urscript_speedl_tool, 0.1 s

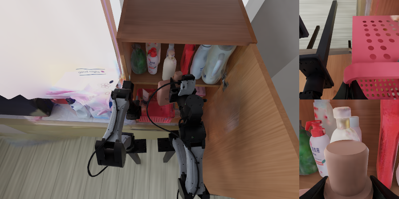R 109 569 388, -18 6 98, 98 5 18, 44. L -68 831 332, 32 95 -1, 5 -1 100, 4. Camera 972, -1 89 46, 100 1 0

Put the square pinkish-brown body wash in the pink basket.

speedl(in_tool([-0.008, -0.084, 0.019, 0.48, -0.03, 0.03]), a=5) # right
rq_move(167) # right
speedl(in_tool([0.000, 0.000, 0.000, 0.00, 0.00, 0.00]), a=5) # left
rq_move(255) # left
